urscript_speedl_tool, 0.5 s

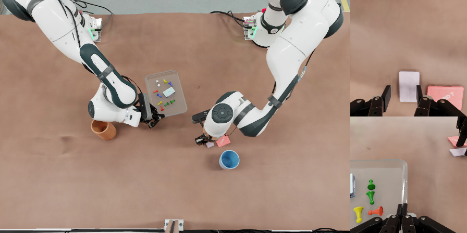R -84 1006 375, 72 67 17, 23 0 -97, 4. L 137 1012 250, -1 100 -1, 93 2 36, 45. Camera 1037, -2 94 35, 100 2 0

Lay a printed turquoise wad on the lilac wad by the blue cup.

speedl(in_tool([0.000, 0.000, 0.000, 0.00, 0.00, 0.00]), a=5) # right
rq_move(254) # right
speedl(in_tool([0.217, -0.056, -0.056, 0.02, 0.00, -1.24]), a=5) # left
rq_move(126) # left
